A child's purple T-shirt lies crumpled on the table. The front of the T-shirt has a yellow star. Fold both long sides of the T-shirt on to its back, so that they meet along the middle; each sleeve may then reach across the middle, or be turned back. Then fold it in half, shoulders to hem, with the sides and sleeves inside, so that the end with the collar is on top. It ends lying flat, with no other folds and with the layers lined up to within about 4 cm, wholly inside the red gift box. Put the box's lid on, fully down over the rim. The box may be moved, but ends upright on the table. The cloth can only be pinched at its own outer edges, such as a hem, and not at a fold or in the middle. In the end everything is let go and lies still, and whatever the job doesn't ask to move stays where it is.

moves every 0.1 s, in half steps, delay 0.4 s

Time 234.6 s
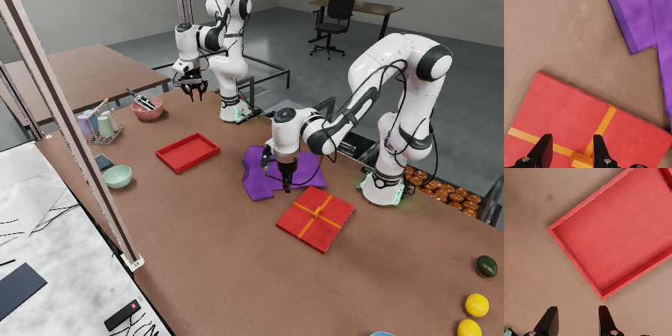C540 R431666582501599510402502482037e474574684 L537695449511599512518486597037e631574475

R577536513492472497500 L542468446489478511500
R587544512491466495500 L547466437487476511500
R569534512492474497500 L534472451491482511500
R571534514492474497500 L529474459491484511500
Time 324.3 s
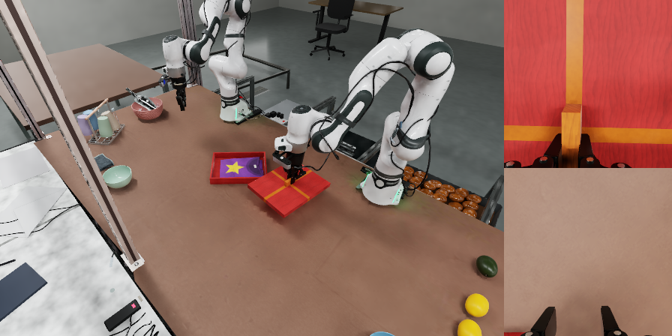C540 R407684596501600500499500600040e474574686 L542714482497600499437499578015e634573480

L429528572503524494490
L429532576503524494490
L427532578503526492490
L420532585503528492490
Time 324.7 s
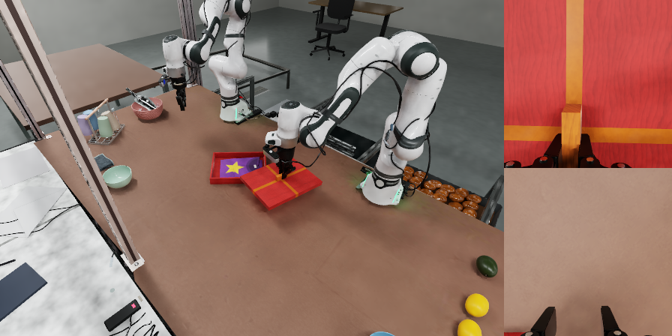C540 R407684596501600500499500600040e474574686 L533714489497600499448500585015e627574483

L431532577503524494490
L428536580503524494490
L428538584503526492490
L421536590503530492490
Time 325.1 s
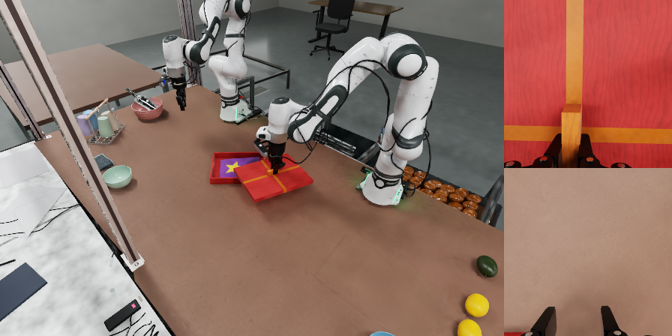C540 R407684596501600500499500600040e474574686 L524713497497600498459500591015e620577485

L433536579505524493490
L430540581505524494490
L428542582505526494490
L423542590503530492490
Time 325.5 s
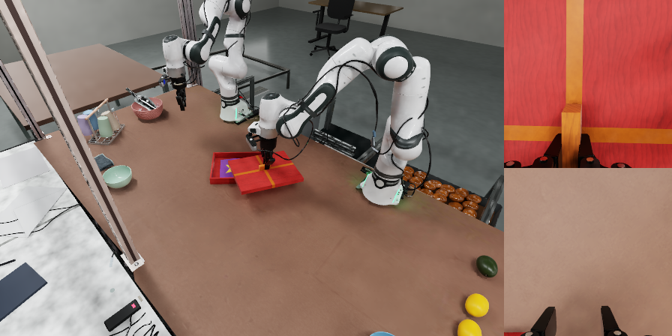C540 R407684596501600500499500600040e474574686 L516713505497600498470501595015e614580488

L436540581503524492490
L436546581503522492490
L439550578503518494490
L441552574503518494490
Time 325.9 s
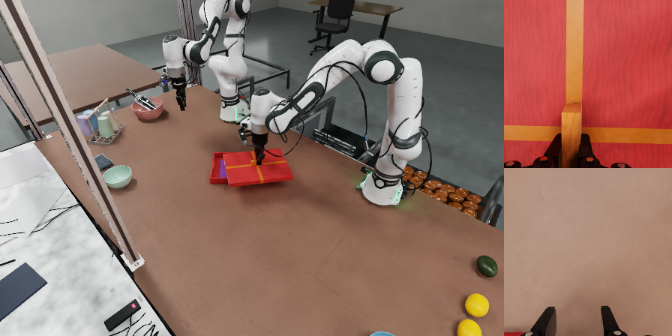C540 R407684596501600500499500600040e474574686 L506713513497600498482501598015e607584491

L446552568503516494490
L457550560503512494490
L464552552503510494490
L471552547503506494490
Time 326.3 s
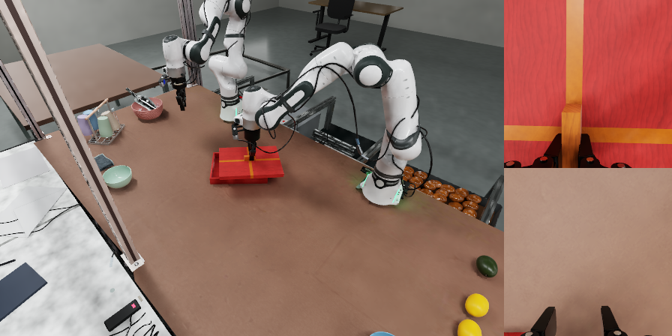C540 R407684596501600500499500600040e474574686 L498713521498600499492501600015e601588494

L475550543503506494490
L479550544503504494490
L481550542501504494490
L481550542501504494490
